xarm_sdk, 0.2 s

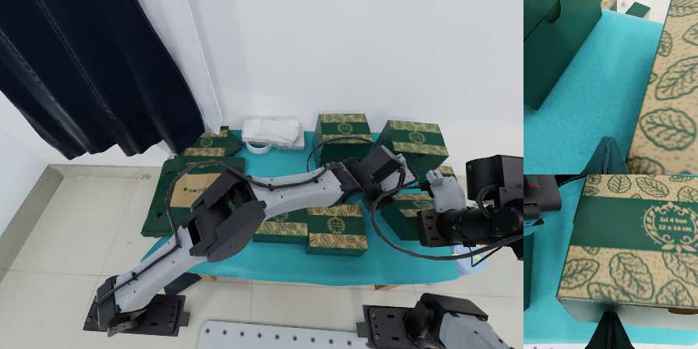R 185 -316 120, 35 3 -94, 11 -99 1, 0. L 308 -291 51, 30 -69 -66, -93 -36 -5, 0. Camera -22 6 623, 55 5 -83, 5 -100 -3
right.set_servo_cartesian([184.8, -316.1, 119.8, 179.7, -20.7, 6.5])
right.set_gripper_position(0)
left.set_servo_cartesian([308.3, -290.7, 50.9, -176.0, -48.6, -72.1])
left.set_gripper_position(0)

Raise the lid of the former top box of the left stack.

right.set_servo_cartesian([186.3, -314.7, 125.0, 180.4, -19.2, 6.3])
left.set_servo_cartesian([310.1, -291.3, 49.0, -175.3, -48.7, -72.9])
left.set_gripper_position(4)
